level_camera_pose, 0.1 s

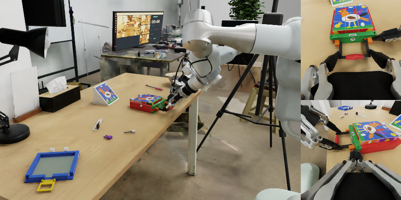R 89 462 1272, -59 49 -64, -73 0 68, 0. L 86 468 1197, -58 73 36, 53 0 85, 87. Camera 484, 0 33 94, 100 0 0
R522616568441549436427500568000 L521617549442573536553500585087

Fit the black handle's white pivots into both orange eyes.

R525615571436550442433500574000 L522617549442573537553500585076
